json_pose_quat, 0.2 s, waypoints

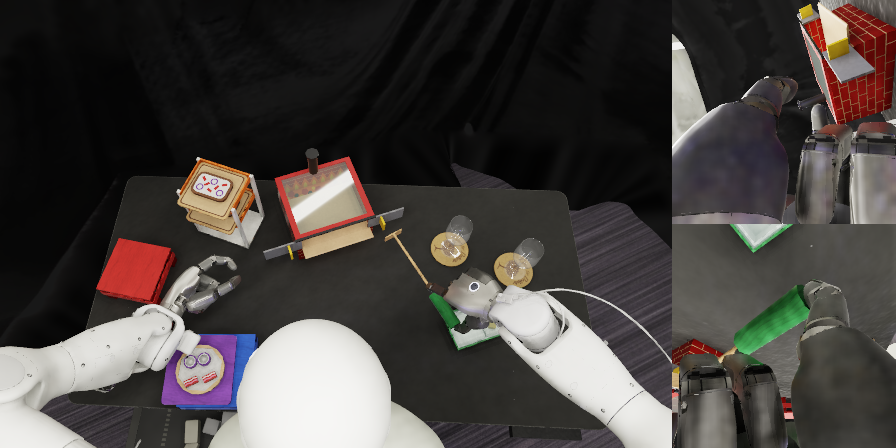R 403 -240 131, 12 5 -99, -84 -52 -13, 80, tips -59 -53 202, -59 -148 199, -28 -76 99, -8 -78 93, 10 -84 81. L 452 224 164, 33 -91 -24, 83 40 -40, 26, tips -43 82 198, -41 116 198, -19 77 101, 2 79 94, 20 86 84. Camera 63 -15 1165, 46 2 -89, 4 -100 -1
{"right": {"position": [0.403, -0.240, 0.131], "rotation": [0.053, -0.870, 0.488, -0.041], "gripper": 0.080, "thumb": [-0.059, -0.053, 0.202], "index": [-0.059, -0.148, 0.199], "middle": [-0.028, -0.076, 0.099], "ring": [-0.008, -0.078, 0.093], "little": [0.010, -0.084, 0.081]}, "left": {"position": [0.452, 0.224, 0.164], "rotation": [0.419, 0.310, 0.724, -0.453], "gripper": 0.026, "thumb": [-0.043, 0.082, 0.198], "index": [-0.041, 0.116, 0.198], "middle": [-0.019, 0.077, 0.101], "ring": [0.002, 0.079, 0.094], "little": [0.020, 0.086, 0.084]}}

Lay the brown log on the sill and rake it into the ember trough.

{"right": {"rotation": [0.053, -0.871, 0.487, -0.041], "gripper": 0.036, "thumb": [-0.060, -0.052, 0.202], "ring": [-0.008, -0.078, 0.092]}, "left": {"position": [0.430, 0.203, 0.154], "rotation": [0.388, 0.453, 0.696, -0.401], "gripper": 0.028, "thumb": [-0.043, 0.083, 0.198]}}
